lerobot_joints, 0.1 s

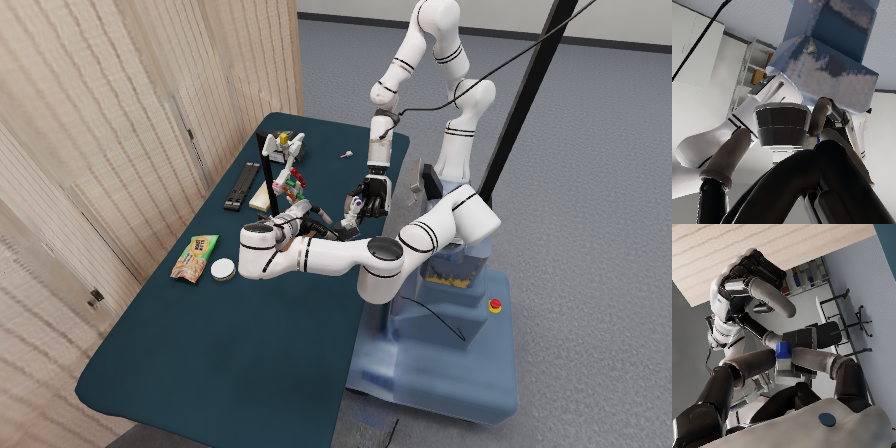R joints 138 -50 -12 -108 53 -26 109, 254 179 353, 51 86 1, -30 19 -94, 12, tips 14 97 113, 4 113 148, -8 77 94, -25 82 78, -43 76 77. L joints -43 -55 -66 -49 26 -95 43, 284 229 352, -88 -33 -34, 43 -85 -29, 54, tips 23 88 127, 44 134 144, 34 76 79, 51 74 70, 61 81 51. Camera 133 785 1053, 15 -63 -76, -97 -24 0
{"right_j1.pos": 138.4, "right_j2.pos": -50.1, "right_j3.pos": -12.0, "right_j4.pos": -108.3, "right_j5.pos": 52.9, "right_j6.pos": -25.9, "right_j7.pos": 108.8, "right_grip.pos": 12, "right_thumb_x.pos": 14.2, "right_thumb_y.pos": 96.7, "right_thumb_z.pos": 113.0, "right_index_x.pos": 4.5, "right_index_y.pos": 113.5, "right_index_z.pos": 147.8, "right_middle_x.pos": -8.0, "right_middle_y.pos": 77.4, "right_middle_z.pos": 93.8, "right_ring_x.pos": -24.7, "right_ring_y.pos": 81.6, "right_ring_z.pos": 77.5, "right_little_x.pos": -43.2, "right_little_y.pos": 75.6, "right_little_z.pos": 77.1, "left_j1.pos": -43.3, "left_j2.pos": -54.7, "left_j3.pos": -66.0, "left_j4.pos": -49.4, "left_j5.pos": 25.7, "left_j6.pos": -95.2, "left_j7.pos": 43.1, "left_grip.pos": 54, "left_thumb_x.pos": 23.3, "left_thumb_y.pos": 88.0, "left_thumb_z.pos": 127.0, "left_index_x.pos": 44.3, "left_index_y.pos": 133.5, "left_index_z.pos": 144.4, "left_middle_x.pos": 34.2, "left_middle_y.pos": 75.6, "left_middle_z.pos": 78.7, "left_ring_x.pos": 51.0, "left_ring_y.pos": 74.4, "left_ring_z.pos": 69.8, "left_little_x.pos": 60.8, "left_little_y.pos": 80.5, "left_little_z.pos": 51.3}

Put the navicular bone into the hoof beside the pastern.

{"right_j1.pos": 138.4, "right_j2.pos": -50.1, "right_j3.pos": -12.0, "right_j4.pos": -108.3, "right_j5.pos": 52.9, "right_j6.pos": -25.9, "right_j7.pos": 108.8, "right_grip.pos": 0, "right_thumb_x.pos": 14.1, "right_thumb_y.pos": 96.5, "right_thumb_z.pos": 113.6, "right_index_x.pos": 4.5, "right_index_y.pos": 113.2, "right_index_z.pos": 147.7, "right_middle_x.pos": -8.0, "right_middle_y.pos": 77.4, "right_middle_z.pos": 93.8, "right_ring_x.pos": -24.7, "right_ring_y.pos": 81.6, "right_ring_z.pos": 77.5, "right_little_x.pos": -43.2, "right_little_y.pos": 75.6, "right_little_z.pos": 77.0, "left_j1.pos": -46.2, "left_j2.pos": -55.9, "left_j3.pos": -65.3, "left_j4.pos": -44.4, "left_j5.pos": 26.3, "left_j6.pos": -97.9, "left_j7.pos": 43.6, "left_grip.pos": 62, "left_thumb_x.pos": 23.3, "left_thumb_y.pos": 88.1, "left_thumb_z.pos": 127.0, "left_index_x.pos": 44.3, "left_index_y.pos": 133.0, "left_index_z.pos": 144.4, "left_middle_x.pos": 34.2, "left_middle_y.pos": 75.6, "left_middle_z.pos": 78.6, "left_ring_x.pos": 50.9, "left_ring_y.pos": 74.4, "left_ring_z.pos": 69.8, "left_little_x.pos": 60.8, "left_little_y.pos": 80.5, "left_little_z.pos": 51.3}
